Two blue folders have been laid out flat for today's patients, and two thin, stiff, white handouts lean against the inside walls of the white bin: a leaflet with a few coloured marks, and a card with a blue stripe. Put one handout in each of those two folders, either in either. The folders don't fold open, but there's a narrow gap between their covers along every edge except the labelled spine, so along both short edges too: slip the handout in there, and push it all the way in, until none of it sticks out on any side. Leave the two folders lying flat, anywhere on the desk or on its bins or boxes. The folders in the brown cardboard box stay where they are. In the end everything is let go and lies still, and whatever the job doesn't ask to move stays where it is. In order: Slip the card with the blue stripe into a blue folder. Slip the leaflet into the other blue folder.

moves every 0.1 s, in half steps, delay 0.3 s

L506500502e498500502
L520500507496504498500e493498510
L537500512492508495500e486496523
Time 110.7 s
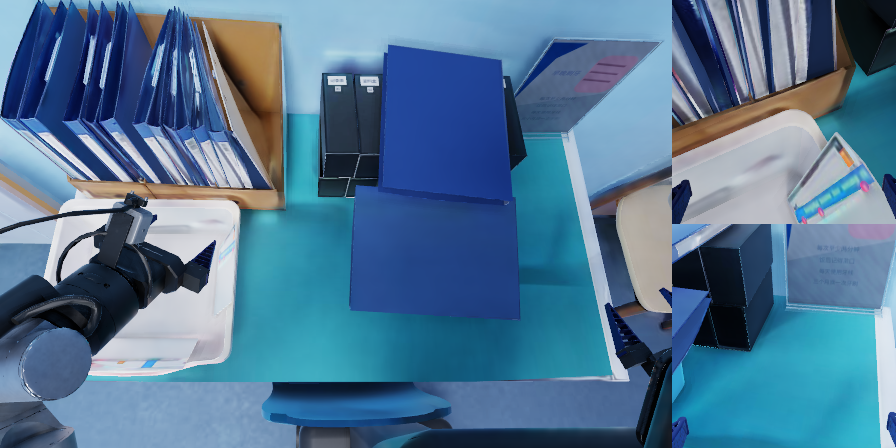C570 R632658278476528593597500525104e645595158 L451659303533557575592499461104e449630191

L555502518488510493500e480494533
L571504519484512493500e477490541
L579504515480512495500e473486548
L583504511478512497500e470480554
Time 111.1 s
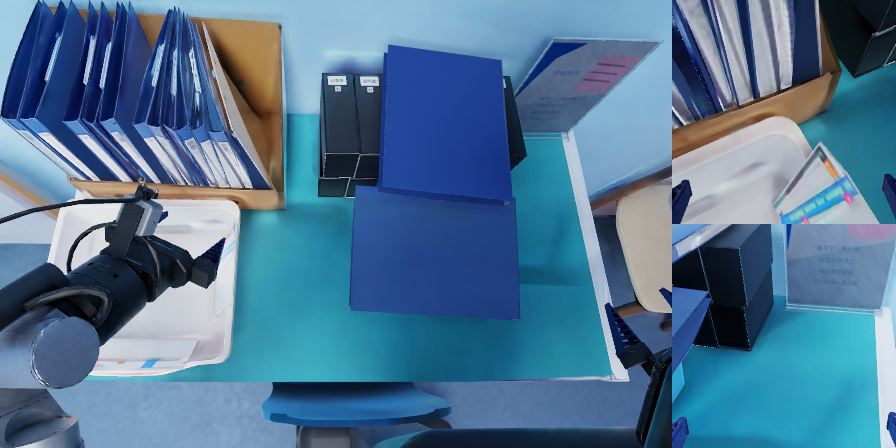C570 R632658278476528593597500525104e645595158 L456659304537559572591495458104e447629194

L582508503476512498500e470476560
L574512495472510502500e472470564
L565514488469506508500e472462566
L549514483471502512500e474456564
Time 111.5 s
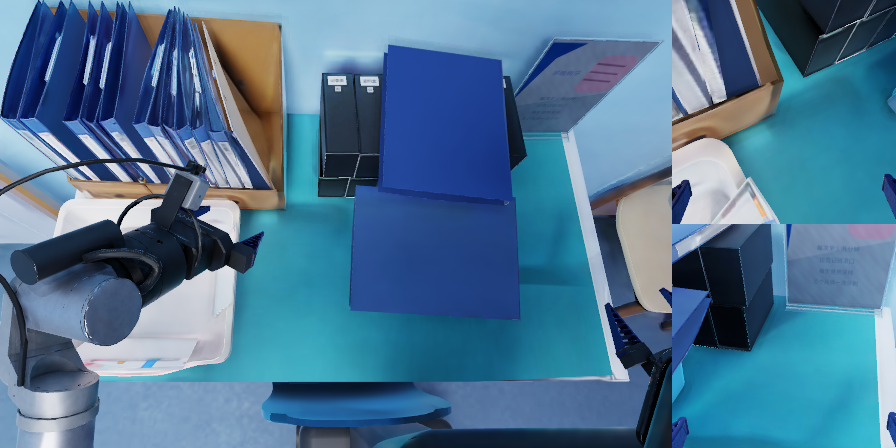C570 R632658278476528593597500525104e645595158 L472660307544568559587483454104e441625204

L533516478471498516500e476452561
L514518475473494522500e480446559
L496514474474490526500e483442553
L480512473478484527500e485440545
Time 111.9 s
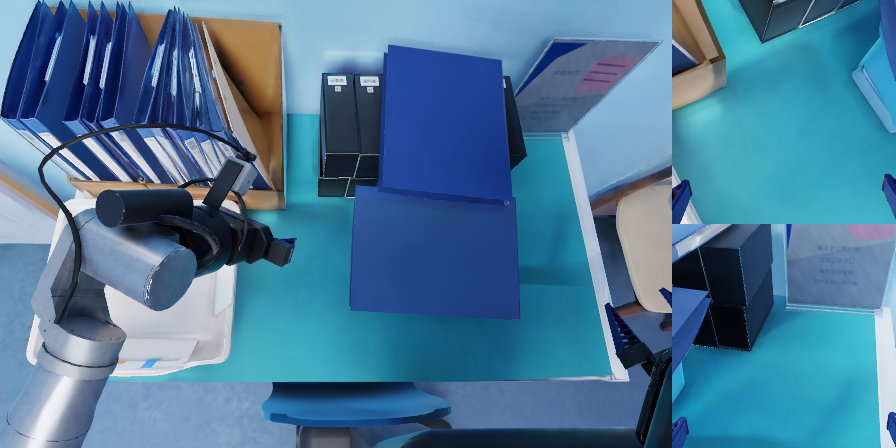C570 R632658278476528593597500525104e645595158 L484664304541581541588478457104e435617217

L464506476484480529500e488440537
L453502477486478529500e492442532
L447498481490476529500e494444526
L445494482494476528500e497448520
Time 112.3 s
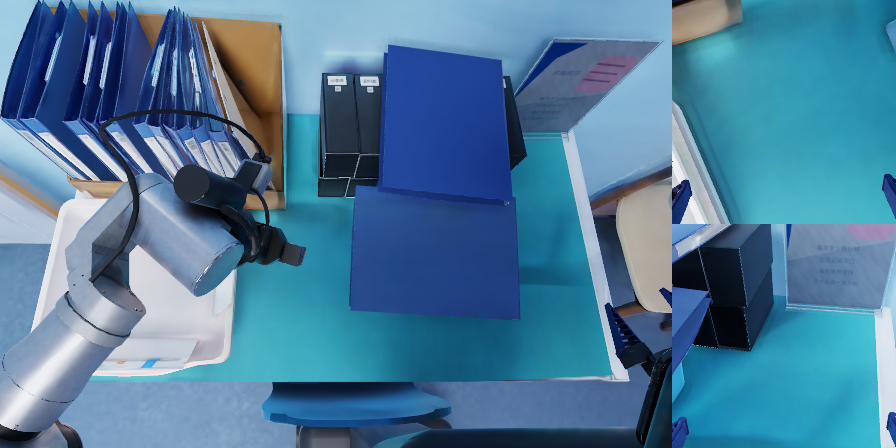C570 R632658278476528593597500525104e645595158 L481666299520593529595488472104e432605227

L447490483496478524500e497452512
L449488487497480520500e499460508
L457488489499482518500e500468506
L468490494501486514500e500476504
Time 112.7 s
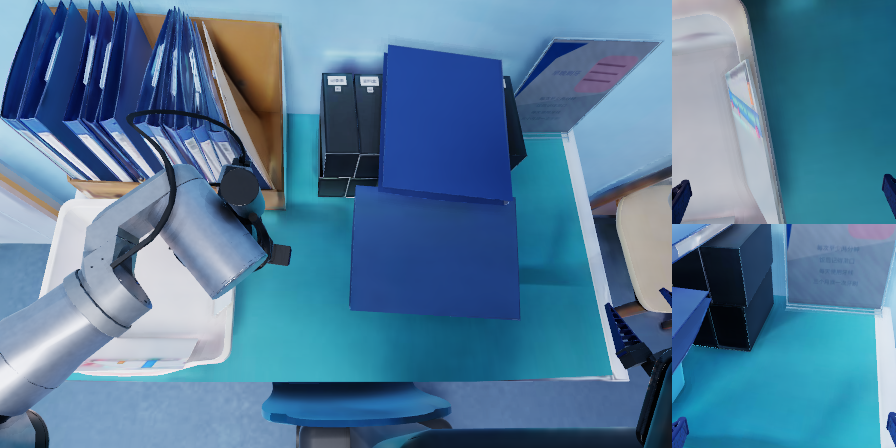C570 R632658278476528593597500525104e645595158 L470666295496597524599506491104e430594232

L482494495501494508500e500486500
L492496497e500494498
hold
hold
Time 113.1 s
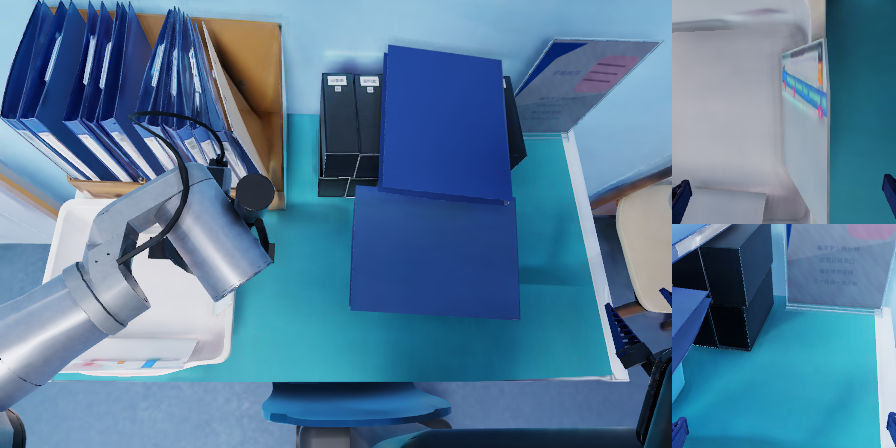C570 R632658278476528593597500525104e645595158 L462664293483596523598517502104e430588234

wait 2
L496518504498500498489
L491532507498500498489
L494526504498498498494
L498522504
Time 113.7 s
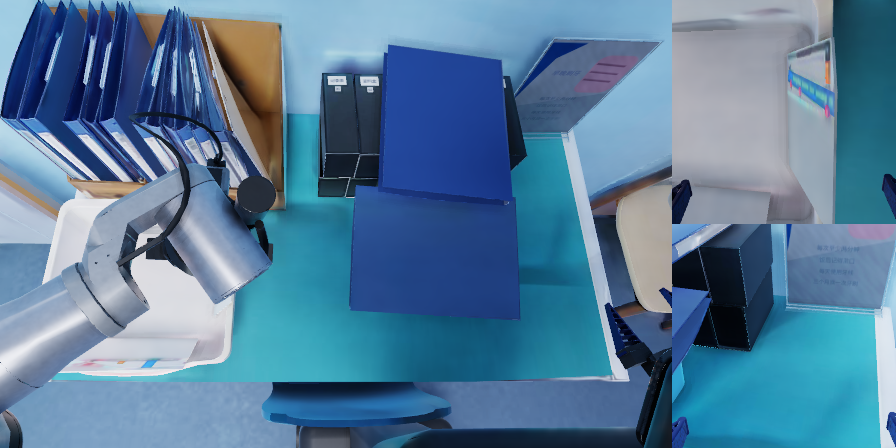C570 R632658278476528593597500525104e645595158 L461664293482596523598518503101e430587234

L498524506
L498524504
L498514502
L498512502
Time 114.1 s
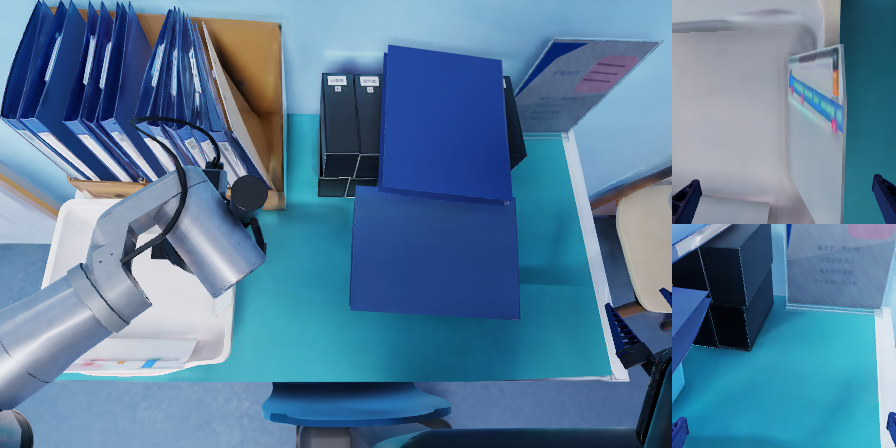C570 R632658278476528593597500525104e645595158 L460669294482596522598517503093e430590234

L498512504
L500512502
L500512502
L500512502
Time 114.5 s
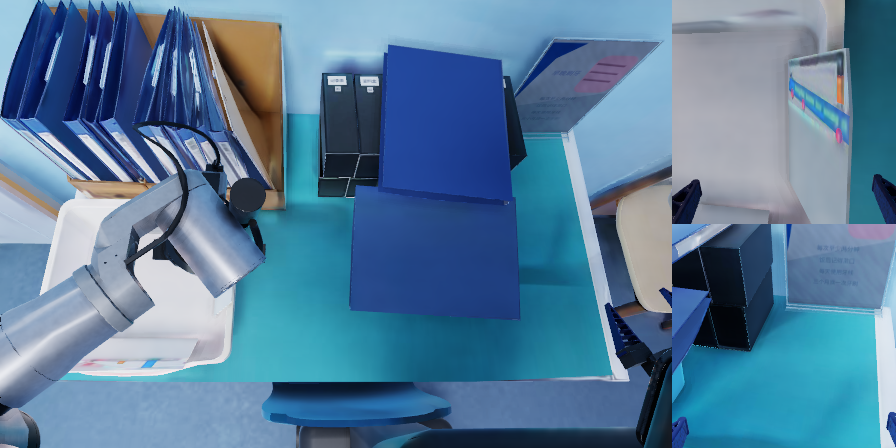C570 R632658278476528593597500525104e645595158 L459672295482596522598517503093e431592234

L500512502
L500510502
L500506502500500498460
L500502502500500498460
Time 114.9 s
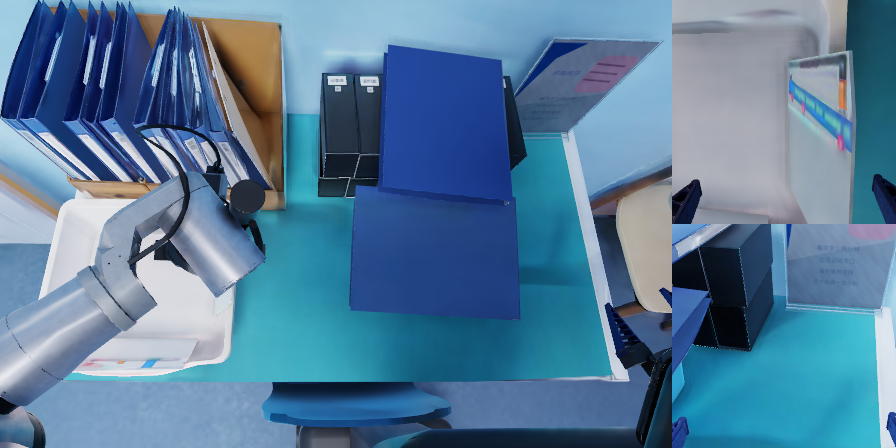C570 R632658278476528593597500525104e645595158 L459674295482596522598517503093e431594234

L500500500500500500460
L500500500500500500460
L500502500500500500460
L500502500500500500470
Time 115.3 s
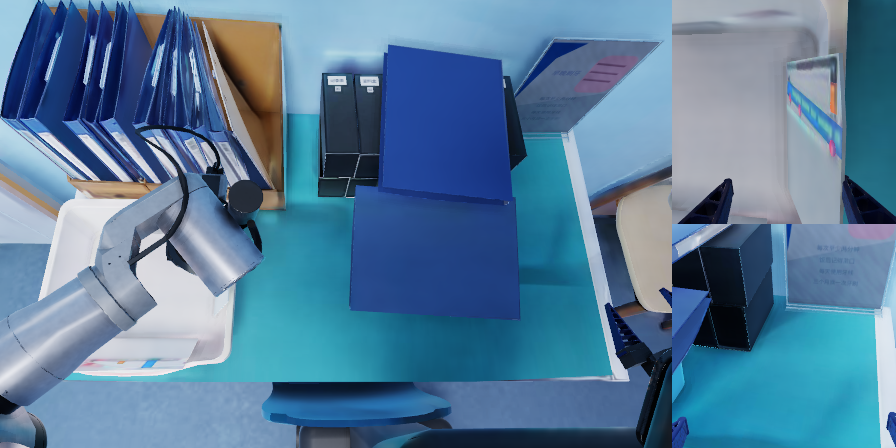C570 R632658278476528593597500525104e645595158 L459675295483596522599517503053e431594234

L500500500500500500488
hold
hold
hold
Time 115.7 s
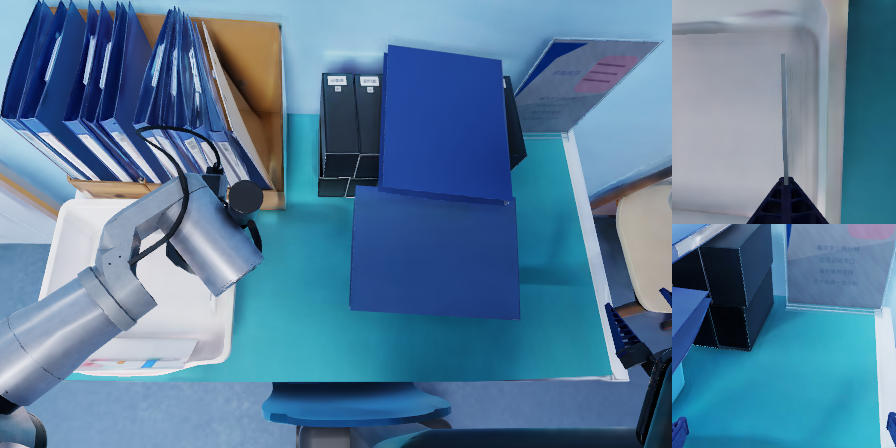C570 R632658278476528593597500525104e645595158 L459675295483596522599517503002e431594234

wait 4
L500466500
L498430502
L499408508502502498499
L504406506
L509404511502502494499
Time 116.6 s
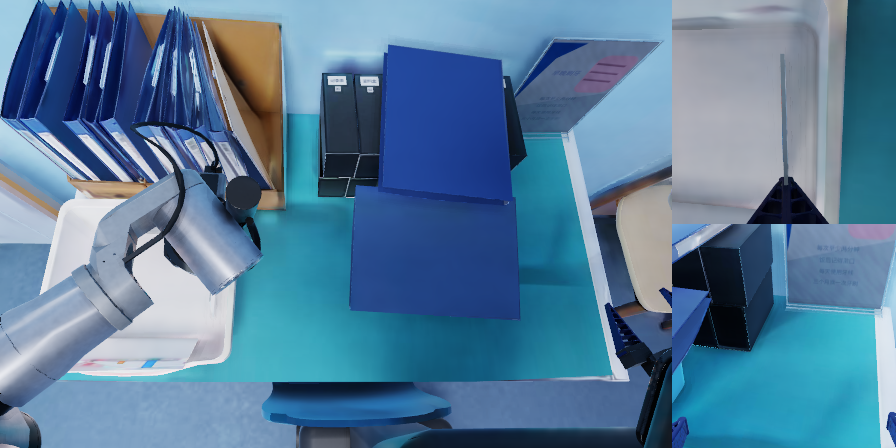C570 R632658278476528593597500525104e645595158 L459670295483596521599516504002e431591234

L519406515501504490499
L509446513500502494499
L501482508
hold
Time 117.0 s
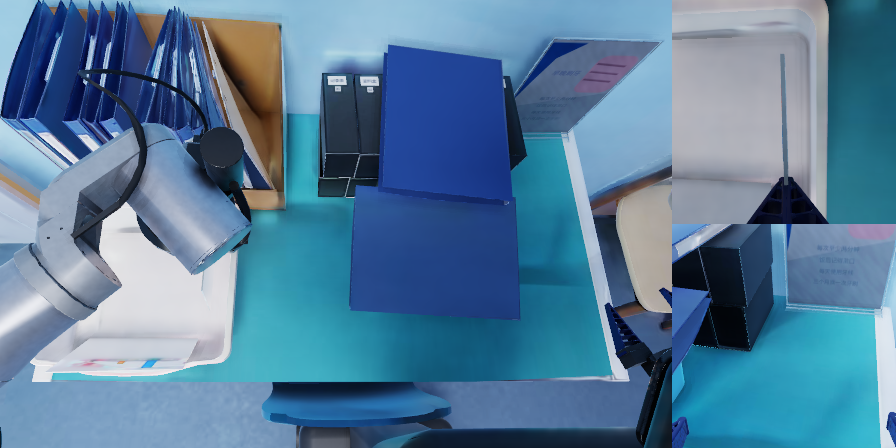C570 R632658278476528593597500525104e645595158 L461651296488597521599512502002e430581233

hold
hold
L523490512499504486499
L549482523498508470499
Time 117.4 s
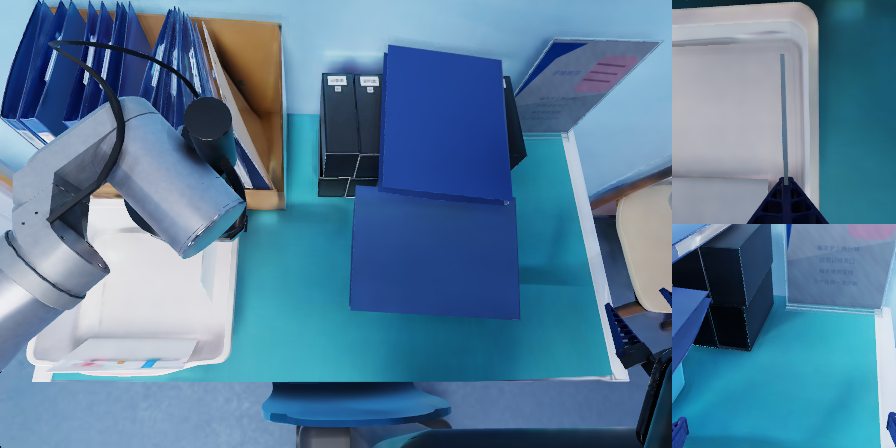C570 R632658278476528593597500525104e645595158 L462647297490597521599510501002e431579234

L544490525502506464499
L531502518504502464499
L518512505504500464499
L514516503504500464499
L508520499504500464499
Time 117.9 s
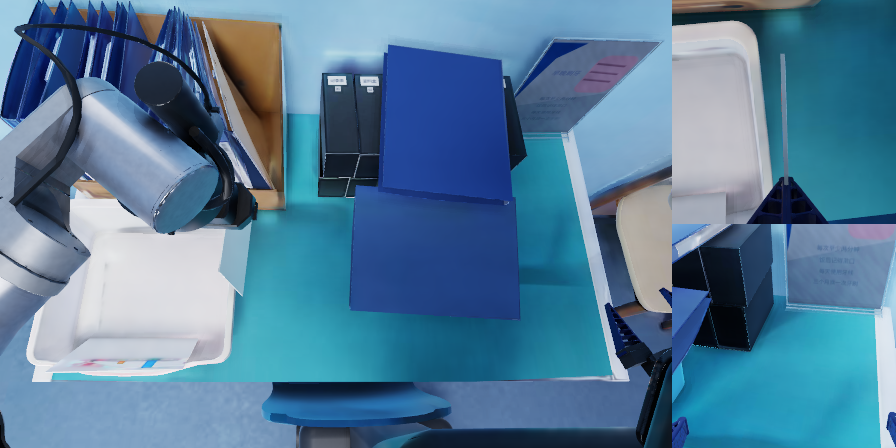C570 R632658278476528593597500525104e645595158 L470645301512597521599489496002e430581233

L508520499504500462499
L506526498502498464499
L510532499502498466499
L508534495500498464499
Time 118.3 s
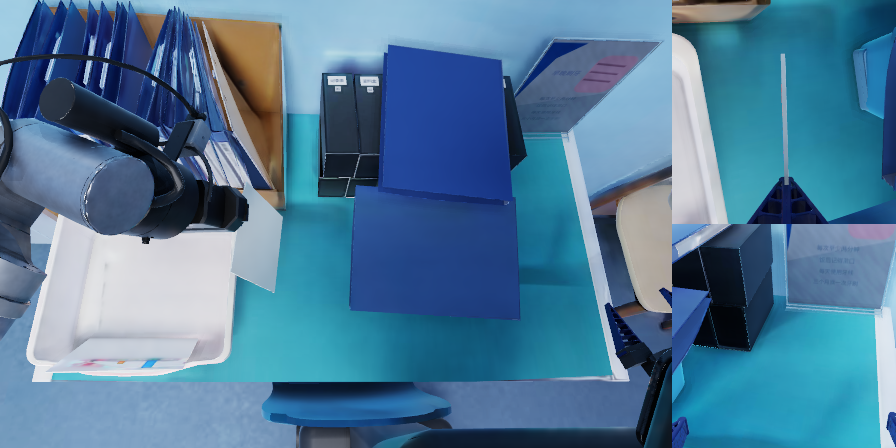C570 R632658278476528593597500525104e645595158 L474648301538589524592463492002e429585225

L503534492498498462499
L501532492498498462499
L500528494498498464499
L502522496498500464499
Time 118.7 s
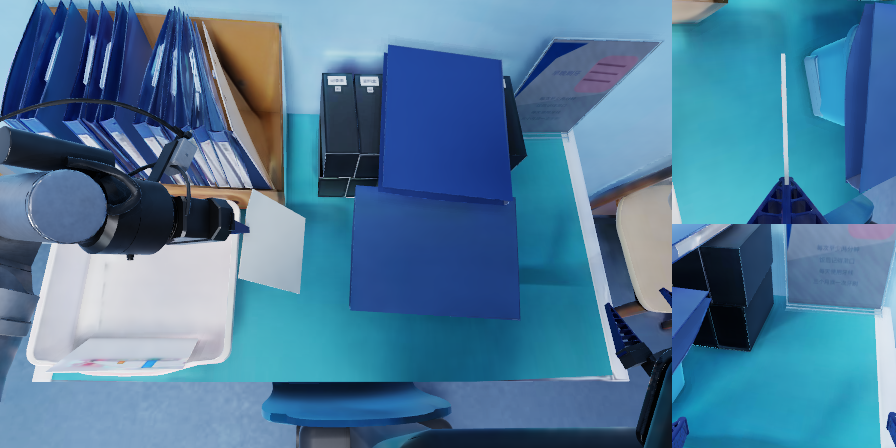C570 R632658278476528593597500525104e645595158 L476654300560575526579440491002e429599221

L502522494498500462499
L506524494498500462499
L508524497498500464499
L506514500497500478499
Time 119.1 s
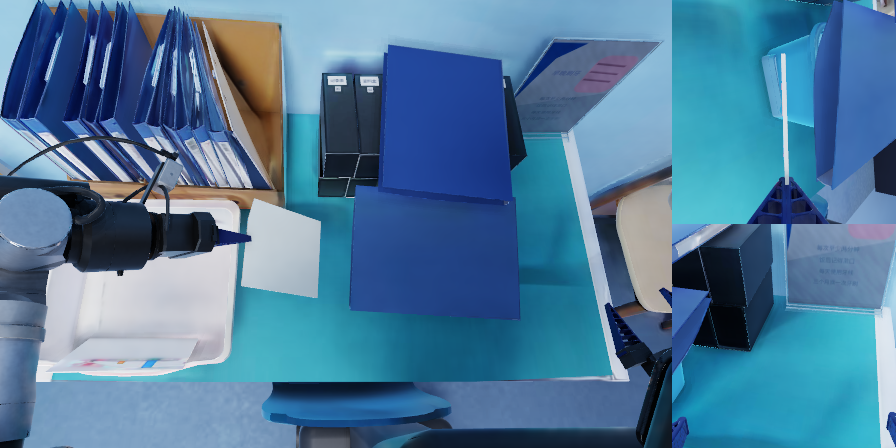C570 R632658278476528593597500525104e645595158 L477659299579556525560420491002e433611221

L508510501499500490499
L512506499501500490498
L514510497499500490498
L510506499499500492498
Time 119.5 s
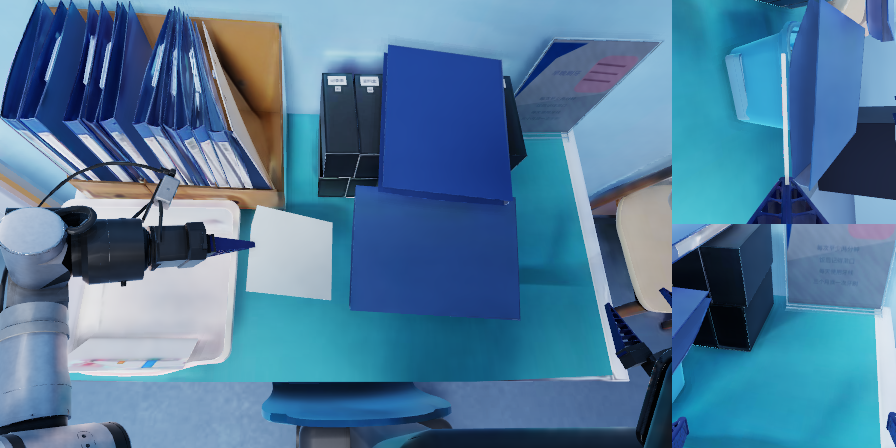C570 R632658278476528593597500525104e645595158 L478663298589539525542410492002e438620225

L510504499500502494498
L510506499500502494499
L510506497500500494499e500498504
L510506497500500494499e500498502
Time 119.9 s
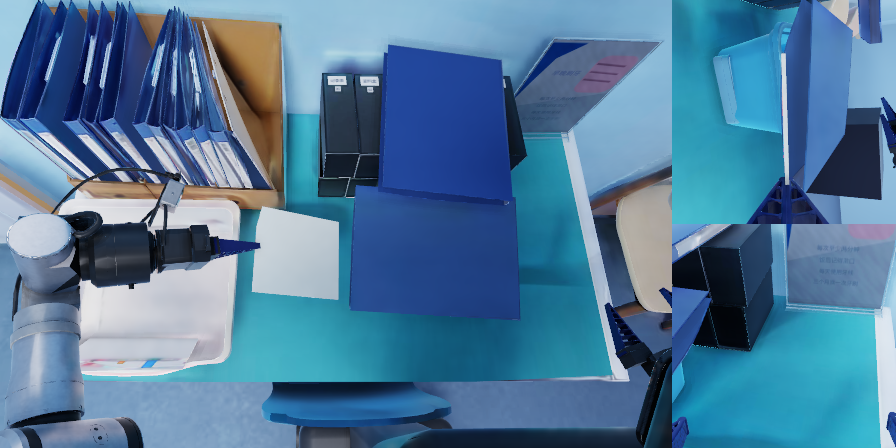C570 R632658278476528593597500525104e645595158 L480664298591534525537407492002e439623226

L504508496
hold
hold
hold
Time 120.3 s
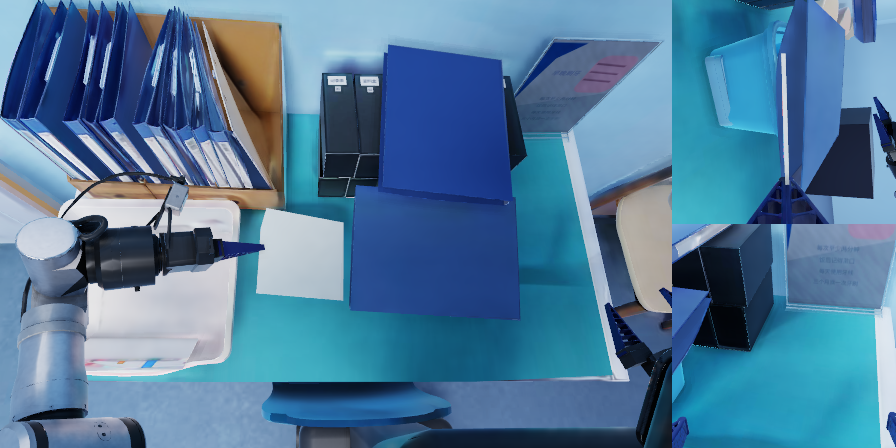C570 R632658278476528593597500525104e645595158 L482666298592531525533406491002e440623227

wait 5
L518502497
L536506494498502502498
L549508489
L553508487
L533506490500500500515
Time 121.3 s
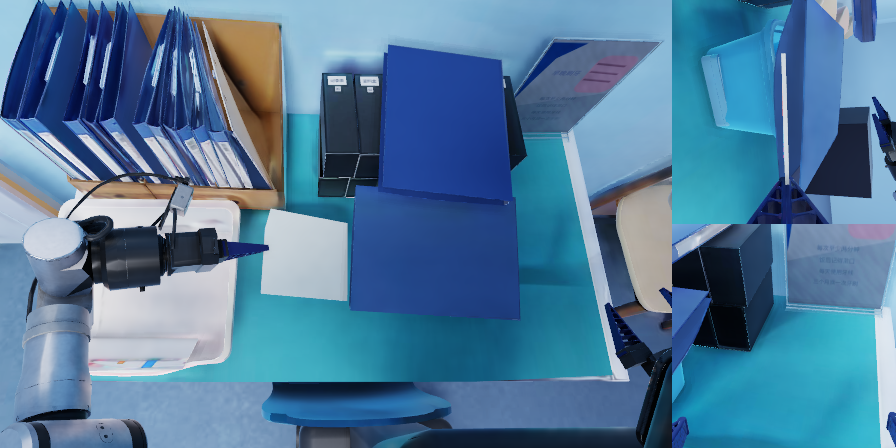C570 R632658278476528593597500525104e645595158 L484666297592530524533406492002e440624226

L510504497500500500515
L518518501499498508529
L536532500501498516520
L550526495501500512518
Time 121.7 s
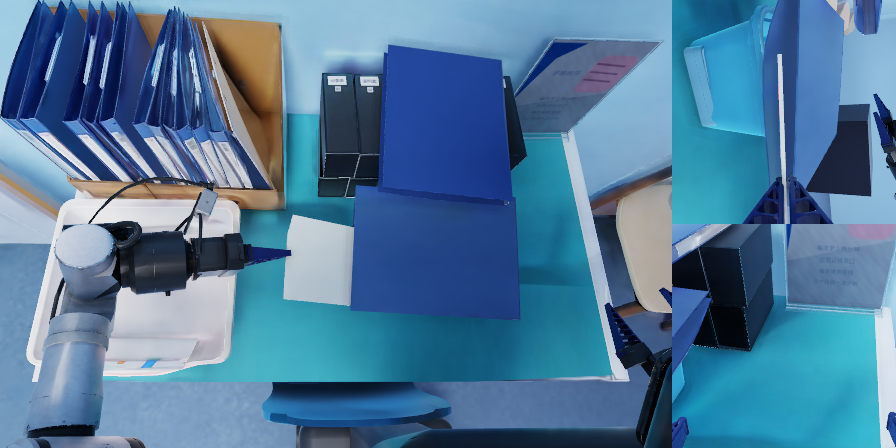C570 R632658278476528593597500525104e645595158 L492667296592530523533406492010e440625222

L552516495500500506510
L555508494500500502510
L556504496500502500506
L556502496500502500508
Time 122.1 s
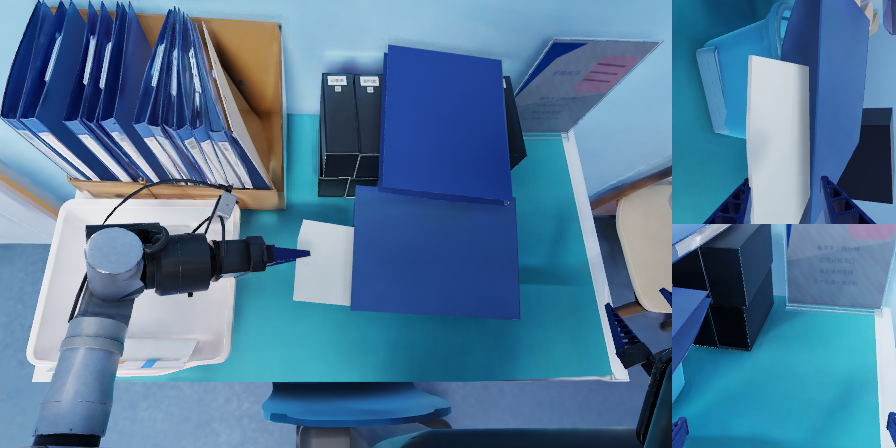C570 R632658278476528593597500525104e645595158 L500671296589538525540409492040e441626220

L556500498502500500505
L550500495
L542502495500500502500
L538502498
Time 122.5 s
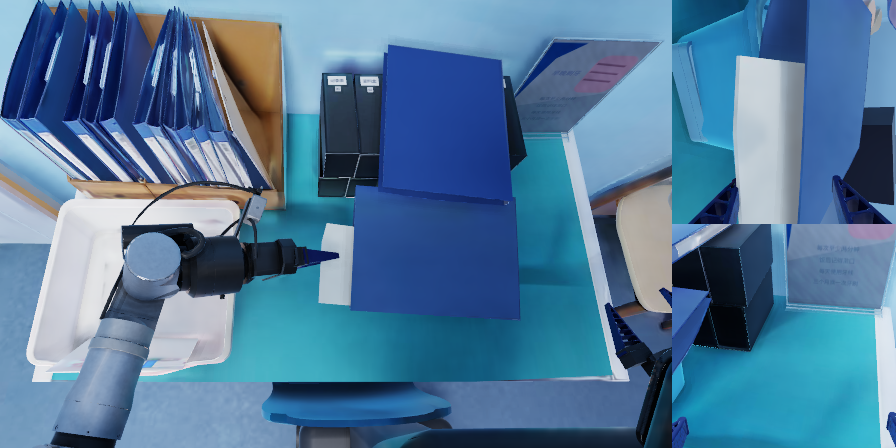C570 R632658278476528593597500525104e645595158 L511672296589538524541409492051e442628219

L538502498500500502500
L534500498
L528498498502500502500
L524500500
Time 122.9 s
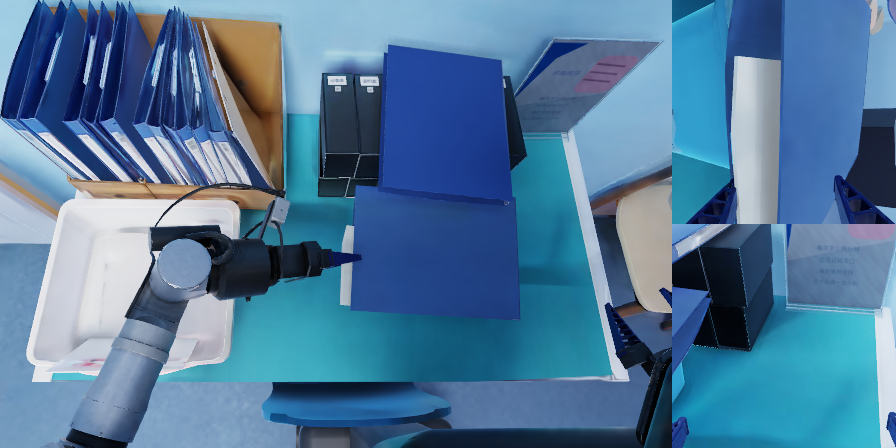C570 R632658278476528593597500525104e645595158 L520673295589539525542409492052e443630218

L514500499
L510500501500500502500
L512500501
L512498501
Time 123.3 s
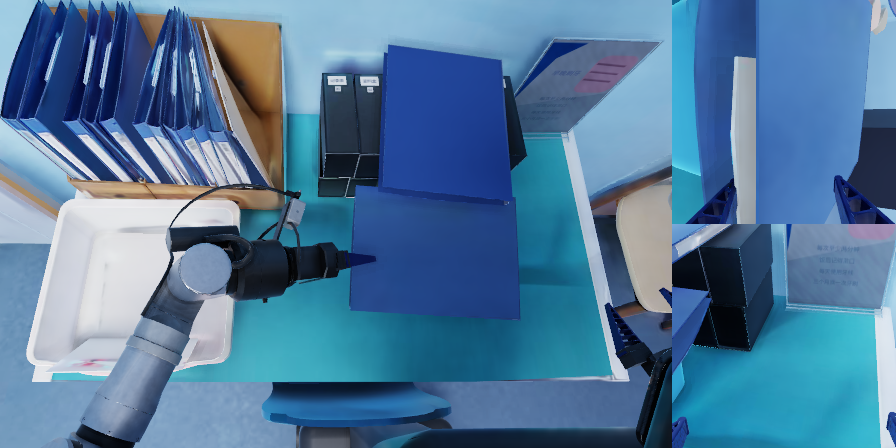C570 R632658278476528593597500525104e645595158 L526673294588540525543410492052e444631219

L510500501
L510500501
L510500501
L510500501
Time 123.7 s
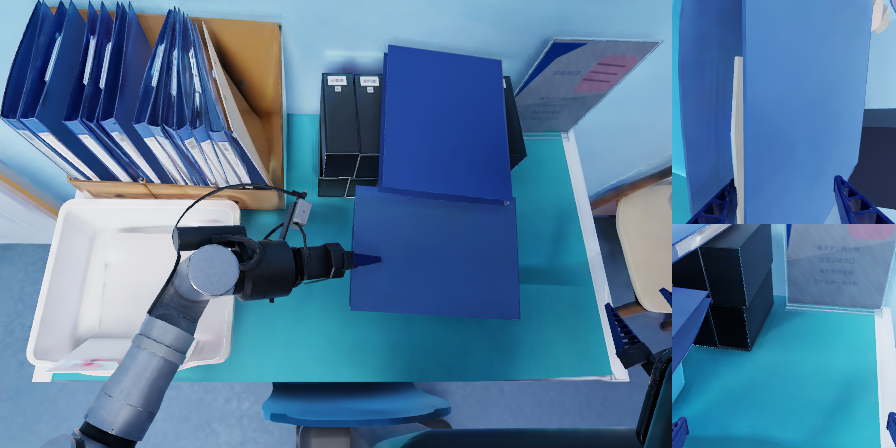C570 R632658278476528593597500525104e645595158 L528673294588540524543410492052e444631219

L506498502
hold
hold
hold
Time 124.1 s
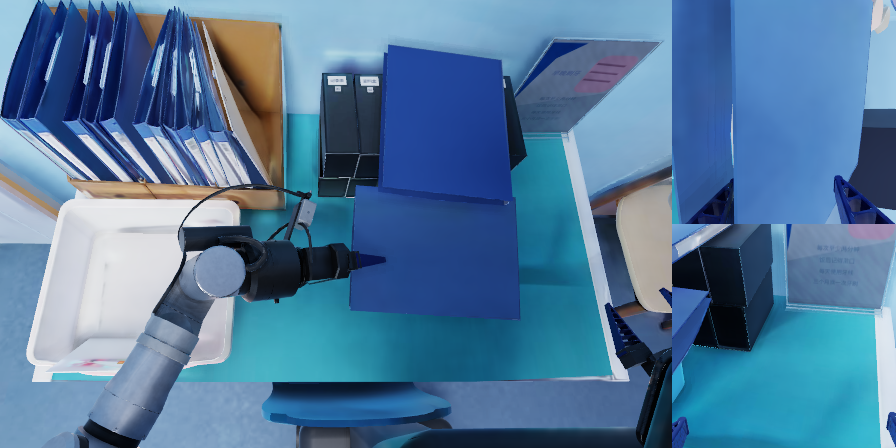C570 R632658278476528593597500525104e645595158 L530673294588540524543410492052e445631220

L482500503
L462500502
L446494499
L446486495
L462490496
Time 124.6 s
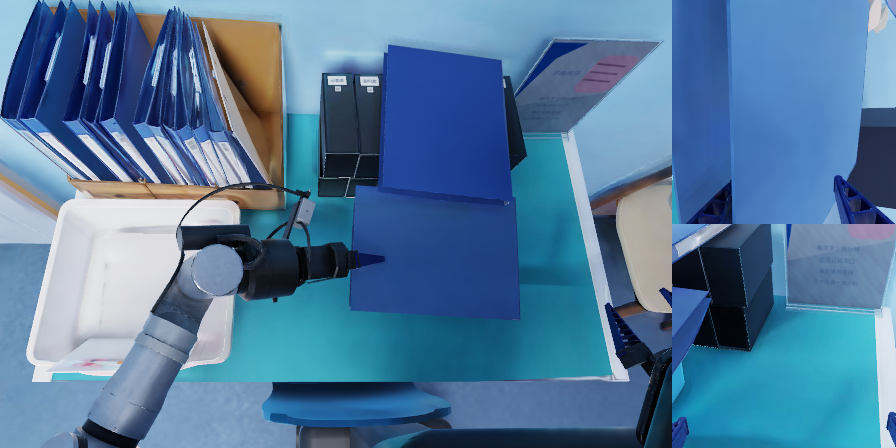C570 R632658278476528593597500525104e645595158 L528672294588540524543410492052e444631219

L455476489
L437458482
L457472489
L488494495
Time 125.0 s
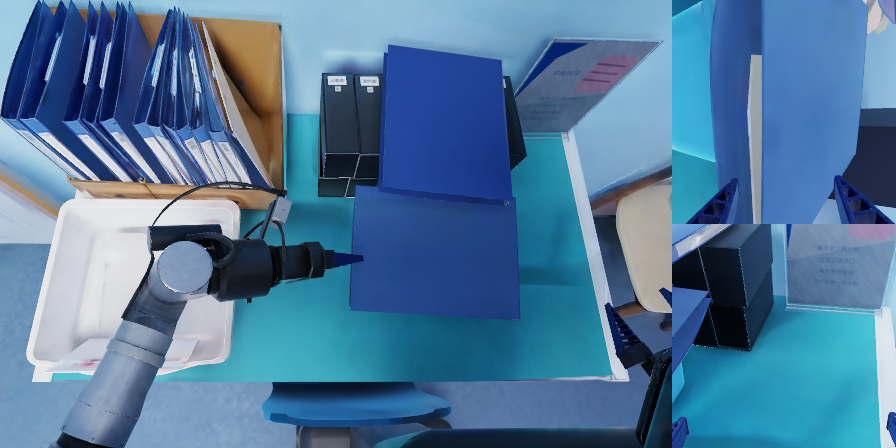C570 R632658278476528593597500525104e645595158 L518670293588540525543410492052e441627217

hold
hold
hold
L475500482494492500500
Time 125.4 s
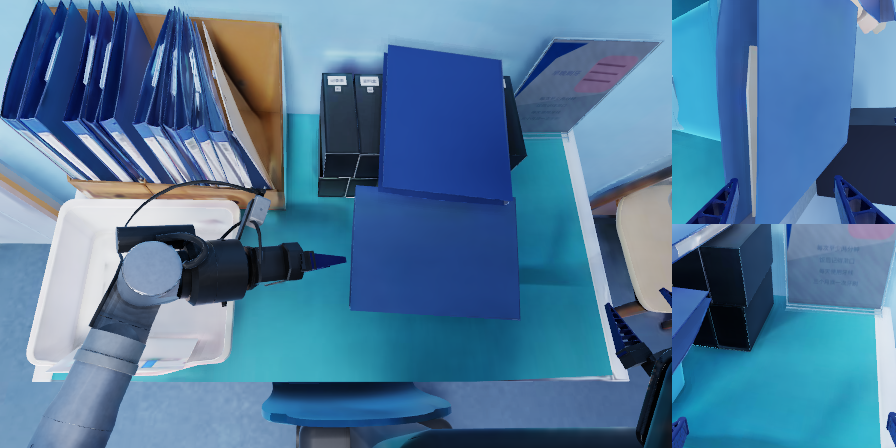C570 R632658278476528593597500525104e645595158 L512665292588540525543410492052e438623213

L450498467488484495500
L458500473492488497500
L460500471492488497500
L450496465488484493500
L446500462488484495500
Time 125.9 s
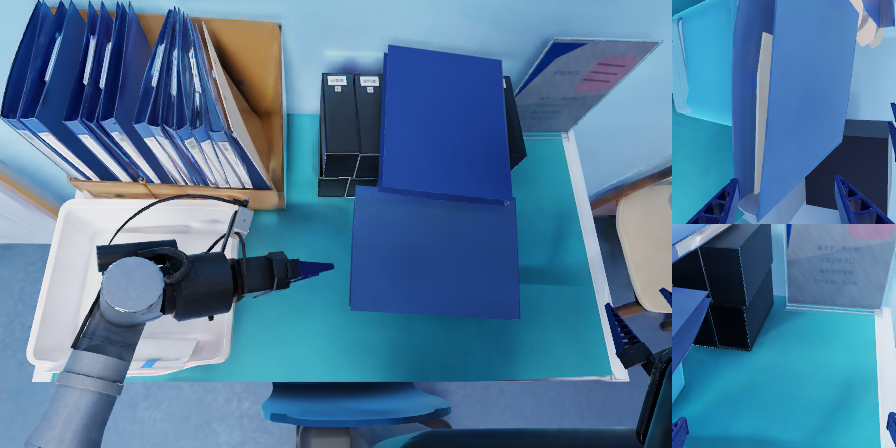C570 R632658278476528593597500525104e645595158 L506665288587540529542409499052e437621207

L444500466488482495500
L442498462486482495500
L446500464488484497500
L444498468488480501494
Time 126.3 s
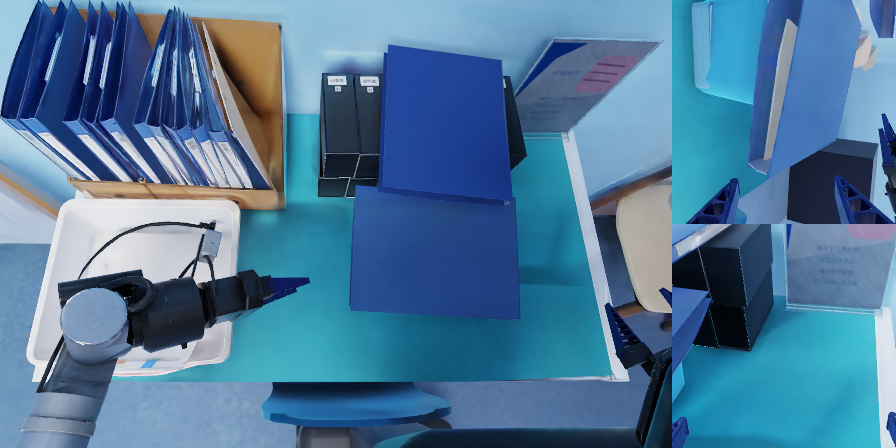C570 R632658278476528593597500525104e645595158 L496664281585539535538408510052e437617197

L438496468486476503494
L448494473488478503500
L448498475486480505495
L438500474482480505500
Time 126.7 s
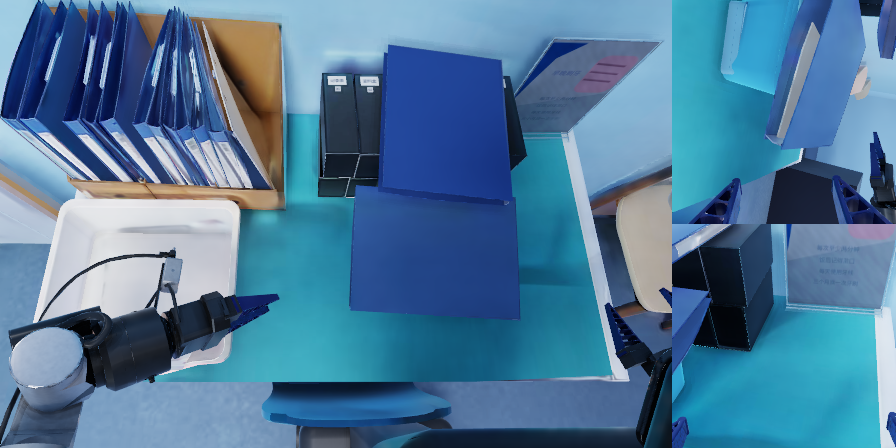C570 R632658278476528593597500525104e645595158 L485663274580542543534409524049e438611187

L443502478484484503500
L441506478482486501500
L435508478478484501500
L437508480480486501500
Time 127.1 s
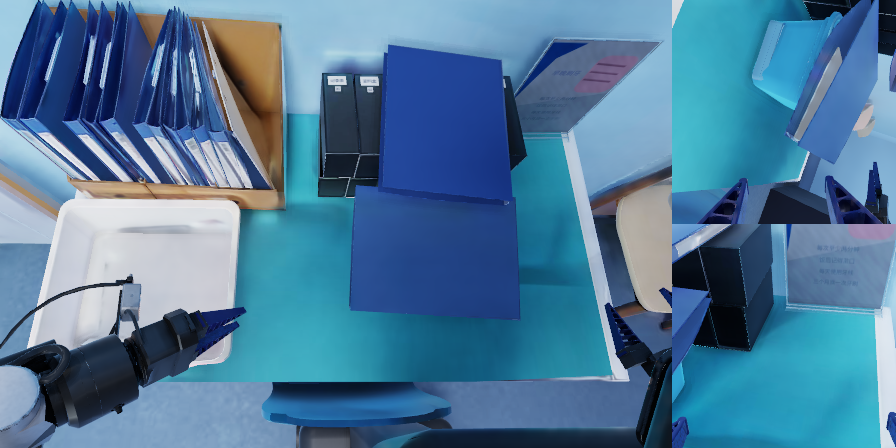C570 R632658278476528593597500525104e645595158 L473663268573549549532414539043e439603180

L437508480480486499493e494490506
L433508478476484498493e493490510
L437508482480486499500
L437510480480488499500
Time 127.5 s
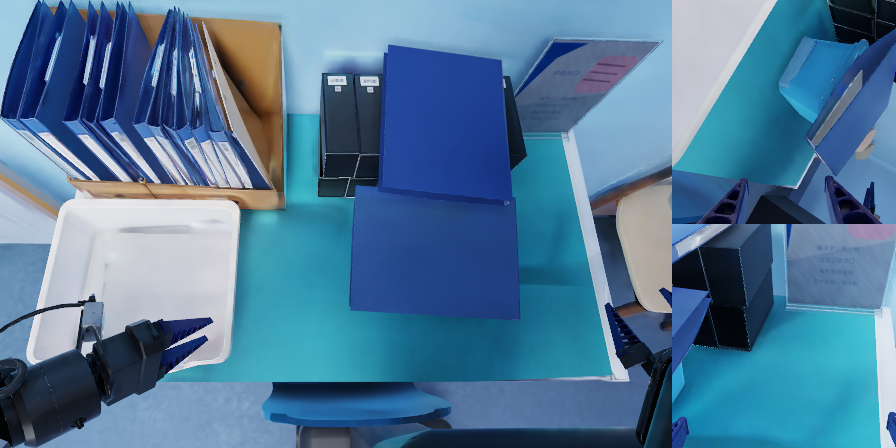C570 R632658278476528593597500525104e645595158 L461664264568556548527420554041e438598180

L433510478478486499500
L439510482480486499500
L439510482480486499500
L433510480478486497500
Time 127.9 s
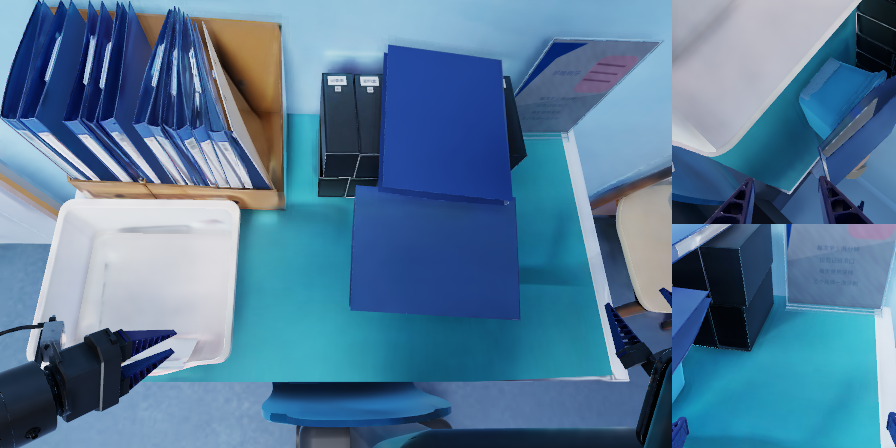C570 R632658278476528593597500525104e645595158 L448666259564562545520430569036e436596183

L439510480480488497500
L445510482482488499500
L451508485482488499500
L457506489486490499500
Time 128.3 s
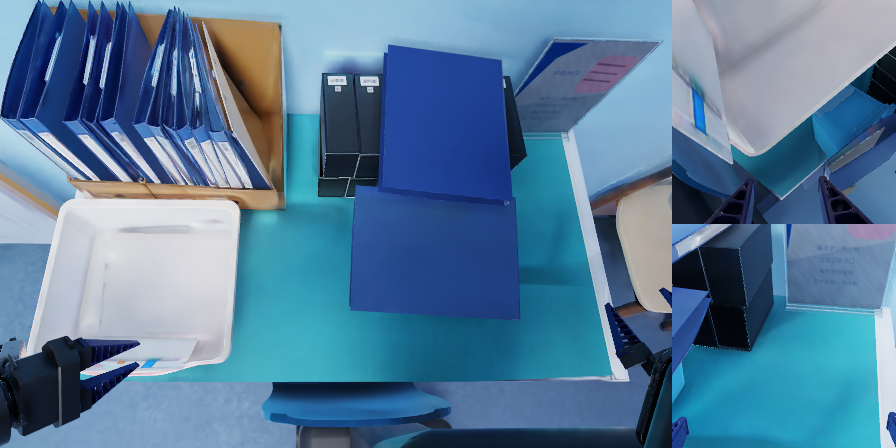C570 R632658278476528593597500525104e645595158 L435668255561568541512441580036e433594189

L464504492490492499500
L476504494492496499500
L482504495494496500500
L482504495494496500500
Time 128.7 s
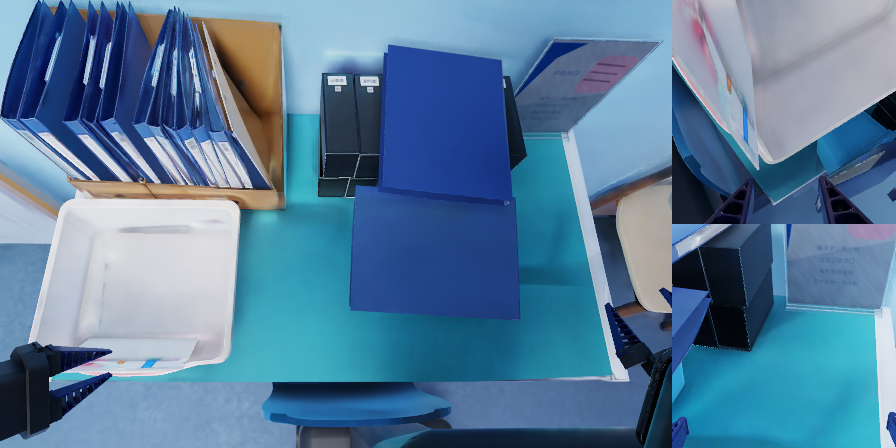C570 R632658278476528593597500525104e645595158 L426669252559571537505450587036e431594195

L484504493494496500500
L486502497496498500500
L488502495496498500500
L488502497496498500500
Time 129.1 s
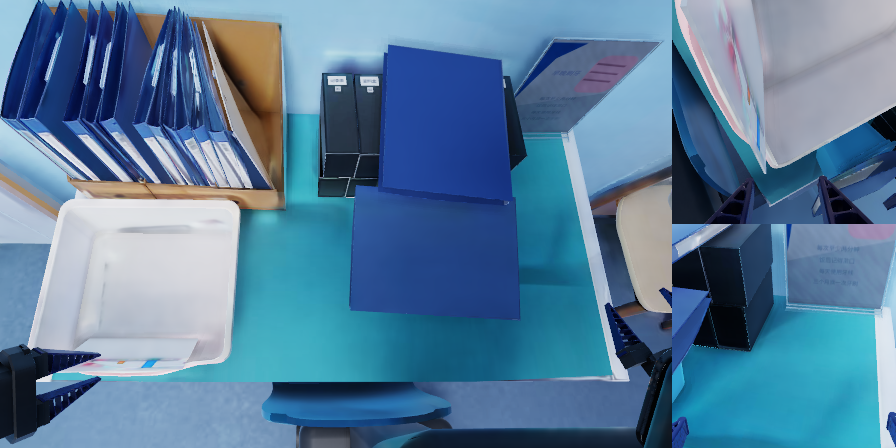C570 R632658278476528593597500525104e645595158 L422670251559573536502454589036e430595199

L490502495
L490502497496498500500
L492502497
L494500500
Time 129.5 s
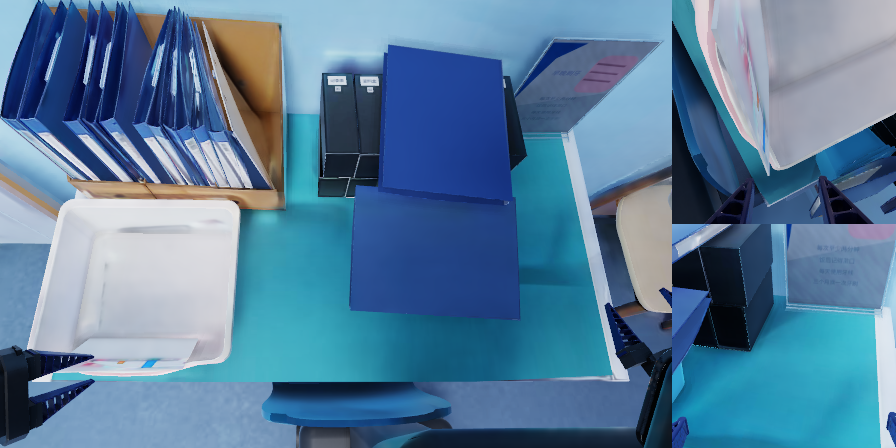C570 R632658278476528593597500525104e645595158 L420670250558573535501457590036e430596201

hold
hold
hold
hold
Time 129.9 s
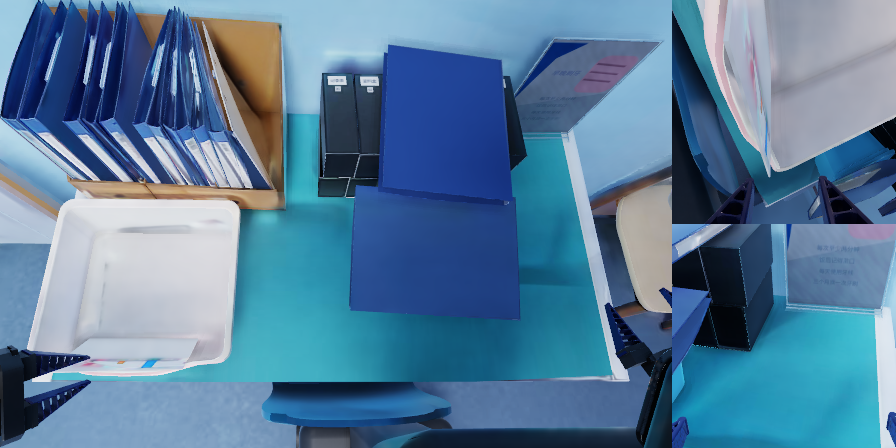C570 R632658278476528593597500525104e645595158 L418670250558574534500458591036e429597203

L510520493
L519534489
L517528489500500502500
L514520499
L516520505
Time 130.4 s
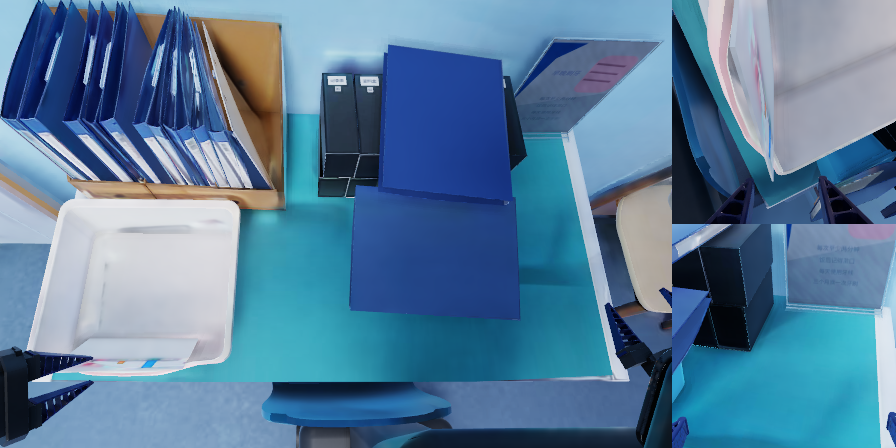C570 R632658278476528593597500525104e645595158 L420673249558574534500458591036e430597202

L516520505
L508512501
L506510500
L506510502
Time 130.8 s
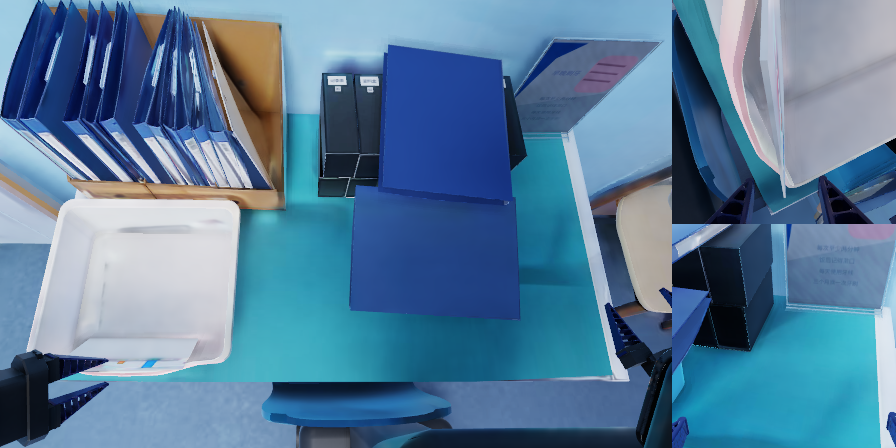C570 R632658278476528593597500525104e645595158 L423677249558574534501458591036e431598199

L508510505
L508508507
L508508505
L506508504
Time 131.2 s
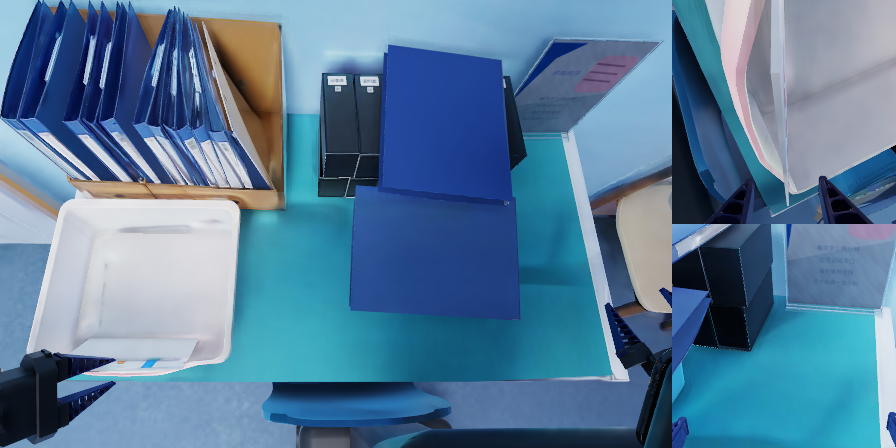C570 R632658278476528593597500525104e645595158 L424679249558574534501458591036e431599198

L506510502
L504506502
L502502502502500500463
L500502502502500500463
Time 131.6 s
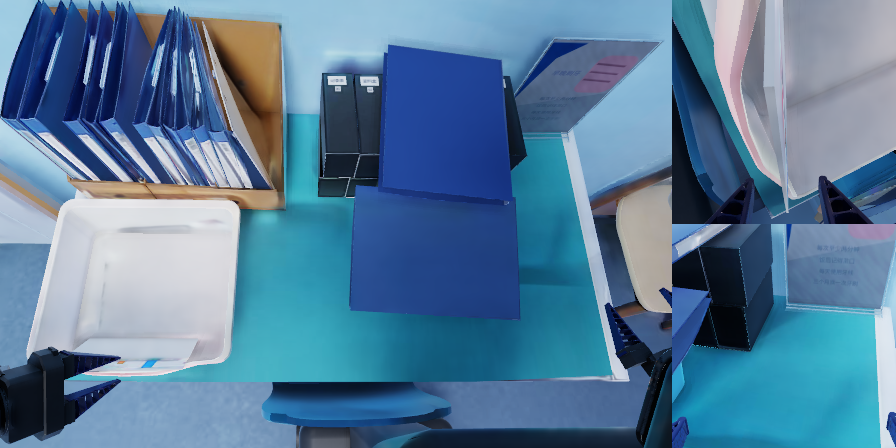C570 R632658278476528593597500525104e645595158 L425681250558574534501458591036e431600198

L500502502500500500479
hold
hold
hold
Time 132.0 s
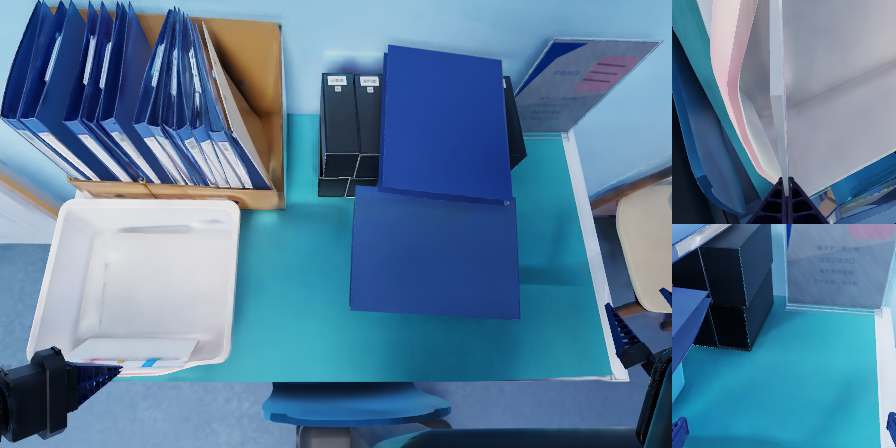C570 R632658278476528593597500525104e645595158 L426681250558574534501457591002e431600198

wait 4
L504468502
L508434507502500500498
L519414517506502498498
L531414520508504497498
L546420527512506495498
